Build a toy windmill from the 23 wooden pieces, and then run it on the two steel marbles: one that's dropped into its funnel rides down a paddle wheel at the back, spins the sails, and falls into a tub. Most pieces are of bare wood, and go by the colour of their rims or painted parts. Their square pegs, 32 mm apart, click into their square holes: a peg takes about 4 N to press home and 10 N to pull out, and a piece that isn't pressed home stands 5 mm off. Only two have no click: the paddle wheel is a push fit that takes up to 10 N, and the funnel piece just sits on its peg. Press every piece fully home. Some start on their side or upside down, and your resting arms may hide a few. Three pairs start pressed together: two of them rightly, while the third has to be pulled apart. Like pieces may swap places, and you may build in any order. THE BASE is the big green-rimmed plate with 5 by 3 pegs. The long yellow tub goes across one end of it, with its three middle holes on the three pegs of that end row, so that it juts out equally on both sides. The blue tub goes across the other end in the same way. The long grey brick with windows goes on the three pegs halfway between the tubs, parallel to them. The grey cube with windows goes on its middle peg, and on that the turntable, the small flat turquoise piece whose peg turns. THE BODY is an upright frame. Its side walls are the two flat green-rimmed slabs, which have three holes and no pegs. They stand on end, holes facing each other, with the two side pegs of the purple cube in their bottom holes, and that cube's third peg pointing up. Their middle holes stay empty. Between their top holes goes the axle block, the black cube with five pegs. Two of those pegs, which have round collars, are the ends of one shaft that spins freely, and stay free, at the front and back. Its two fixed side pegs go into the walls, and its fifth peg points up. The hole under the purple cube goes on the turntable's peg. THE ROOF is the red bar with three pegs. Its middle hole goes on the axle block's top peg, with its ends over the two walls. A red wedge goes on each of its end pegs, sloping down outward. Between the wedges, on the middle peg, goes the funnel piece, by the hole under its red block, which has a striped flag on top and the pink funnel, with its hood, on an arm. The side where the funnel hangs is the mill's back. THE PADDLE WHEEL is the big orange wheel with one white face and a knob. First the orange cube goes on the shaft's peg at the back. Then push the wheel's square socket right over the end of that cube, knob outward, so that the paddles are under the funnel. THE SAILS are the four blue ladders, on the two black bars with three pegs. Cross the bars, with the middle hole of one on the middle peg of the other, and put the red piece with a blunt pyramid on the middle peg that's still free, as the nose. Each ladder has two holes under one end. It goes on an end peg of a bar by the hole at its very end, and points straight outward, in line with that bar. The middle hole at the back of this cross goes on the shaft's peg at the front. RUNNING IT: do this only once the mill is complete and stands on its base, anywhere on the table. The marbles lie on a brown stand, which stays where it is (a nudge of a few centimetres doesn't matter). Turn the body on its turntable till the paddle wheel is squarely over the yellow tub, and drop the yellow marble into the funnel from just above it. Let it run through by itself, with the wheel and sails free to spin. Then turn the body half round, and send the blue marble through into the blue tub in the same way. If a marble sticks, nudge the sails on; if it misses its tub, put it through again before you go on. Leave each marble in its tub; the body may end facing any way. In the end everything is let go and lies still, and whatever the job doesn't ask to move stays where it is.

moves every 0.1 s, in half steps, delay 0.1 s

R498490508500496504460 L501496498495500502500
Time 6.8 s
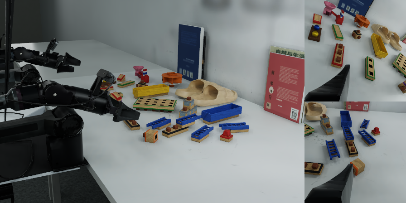C518 R486586484585535538543493410100 L421578619588532535545461420100

R497480514497492510460 L502492496488500501500
R496460527497488516463 L502486492479498503460
R498446537497484521483 L503480490472498502460
R499440551495480524494 L504476487469498505463
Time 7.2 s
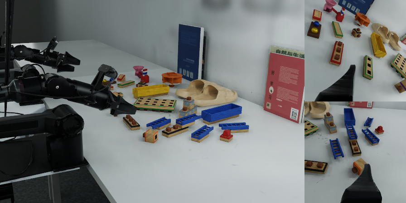C518 R486581487580543542548496412049 L421577618588536533547455424066

R503440562493478528500 L505474485462498504482
R504450555493480523500 L505478485467498504493
R504456560491482522500 L507480486467496504500
R505460567489482523500 L508482484468498506500
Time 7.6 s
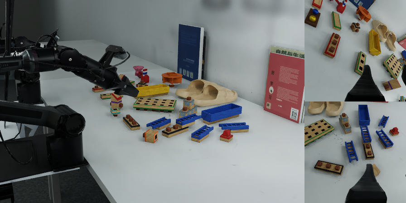C518 R486573495569553548557500418049 L421574617586542528549444433049

R508460571489482523500 L508482484468498506500
R511466572488484521500 L508482484466496506500
R509474576487484518500 L508484484466496506500
R505478585486482520500 L508486484466496506500
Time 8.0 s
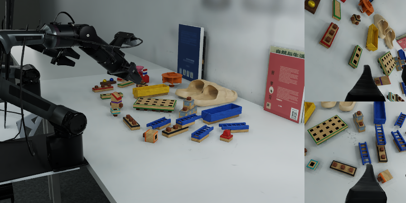C518 R487567508555566551566503425049 L422572614584550521553435446048

R503484557491490513500 L506490487476498504500
R501490556490490511500 L508492488476496504500
R498496568488488514500 L510492485473496505500
R497496583486486515500 L512490481471496506500
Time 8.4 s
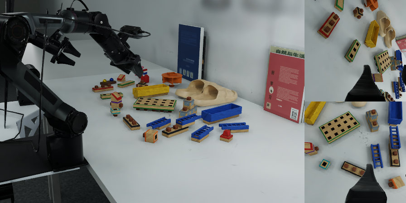C518 R487565520545574551571505430049 L423571613582555516556430457048

R493500586486486515500 L512492479466496506500
R488506588486486515500 L512494479466496506500
R486512587484488514500 L512494479466496506500
R481516584485488513500 L514494480466496506500
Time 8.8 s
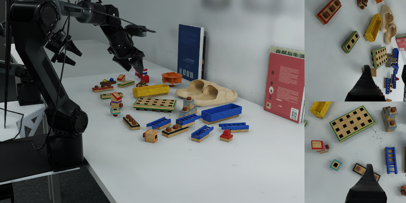C518 R486567534534582547577505436049 L425571610579560509560425471048

R477520582485488513500 L514496480466494506500
R476522580486488511500 L514496480466496506500
R473526578484488510500 L514496480466494506500
R469532576486490511500 L515496478466496506500
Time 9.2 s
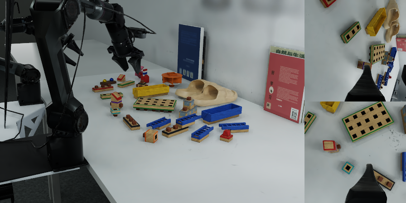C518 R482571548525587542581505441049 L426571608577564501563424487048

R466534574487490509500 L515494478466496506500
R463538571485490508500 L518494478466496506500
R460540567485490508500 L518492478467496504500
R459542565485492508500 L519492480467496504500
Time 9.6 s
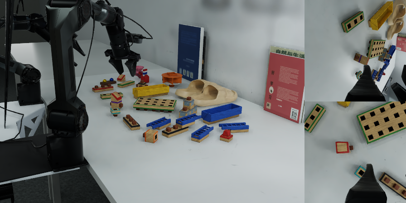C518 R477578560518592536584504446049 L428572605575566492566425502048

R457544561486492506500 L518490478465496503500
R454548558486492506500 L520490478465496503500
R454550553487492505500 L520488478465496503500
R459550547487492503500 L524484478460496505500
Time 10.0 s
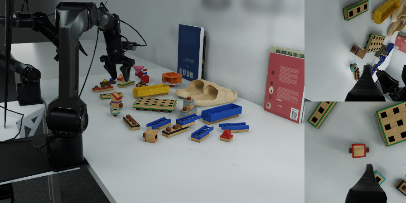C518 R470585569514595530586503450049 L430571603574566484567428515048

R464550542489494504500 L527482477455494505500
R478532527493496501500 L520484481467496504500
R490526515 L522482482467496504500
R497522510 L525480481462496506500
